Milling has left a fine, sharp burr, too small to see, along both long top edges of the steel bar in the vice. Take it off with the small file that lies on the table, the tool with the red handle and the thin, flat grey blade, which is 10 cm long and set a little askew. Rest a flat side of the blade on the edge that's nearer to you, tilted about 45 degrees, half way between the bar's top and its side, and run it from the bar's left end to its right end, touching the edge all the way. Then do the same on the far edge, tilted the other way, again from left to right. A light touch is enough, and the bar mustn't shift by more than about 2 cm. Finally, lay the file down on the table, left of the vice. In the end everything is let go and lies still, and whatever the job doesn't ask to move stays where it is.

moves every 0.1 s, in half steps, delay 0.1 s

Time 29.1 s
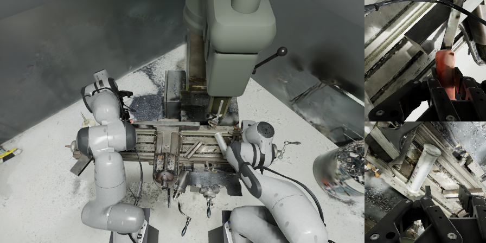C559 R570748362491597523425509434043e579650232 L416771411531585457568449447026e429670334

L566498499500500500490
L566498499
L568500501498500502490
L566500501
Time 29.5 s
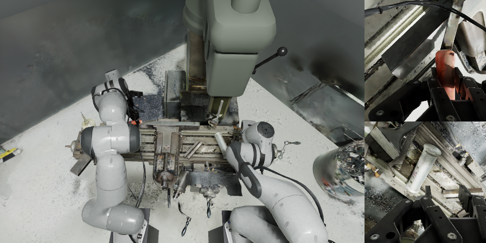C559 R570748362491597523425509434043e579650232 L430771411530585456568449447026e433668332

L566500501
L568498501500500500490
L568498499
L568498501498500502490
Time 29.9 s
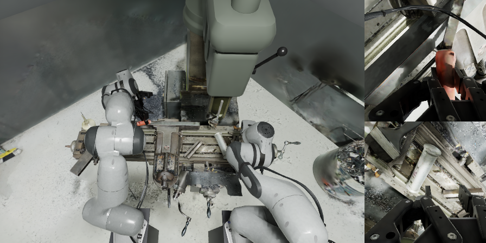C559 R570748362491597523425509434043e579650232 L445771410529584455568449447026e438667331

L566500501
L566500501
L568500503500500500490
L568500503498502502490
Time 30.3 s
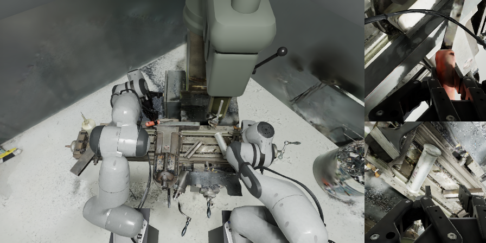C559 R570748362491597523425509434043e579650232 L459771410528584454568449447026e442667330

L568500503
L566500503
L566498501
L568498503498500500490
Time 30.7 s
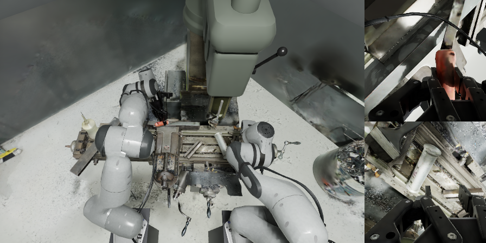C559 R570748362491597523425509434043e579650232 L473771409527584453568449447026e446669331

L570500503
L568502503498500502490
L566498501
L568498501
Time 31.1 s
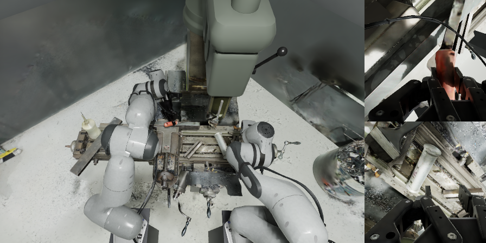C559 R570748362491597523425509434043e579650232 L487771409525584452568449447026e450671331

L570498503498500500490
L564500505
L540498503
L530498502498500500490
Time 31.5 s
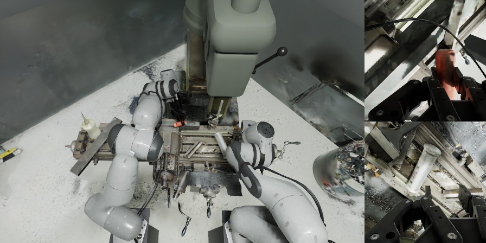C559 R570748362491597523425509434043e579650232 L500771408524584451568449447026e455675332

L532496502
L540498503
L526500502
L516498503498500500490
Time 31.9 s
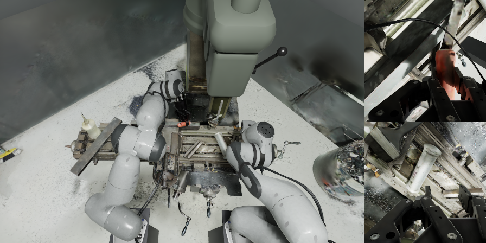C559 R570748362491597523425509434043e579650232 L506771408524583450568449447026e457677333

L518498503
L522498504
L518500503
L512498503e514510501
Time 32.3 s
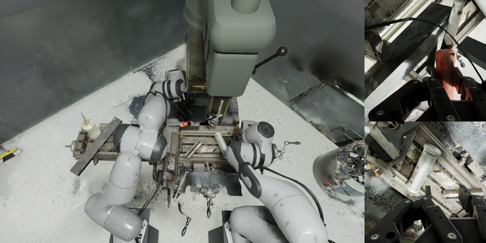C559 R570748362491597523425509434043e579650232 L509771408523583450568449447026e458679334

L514498503e516512501
L518498501
L512498503
L502498504
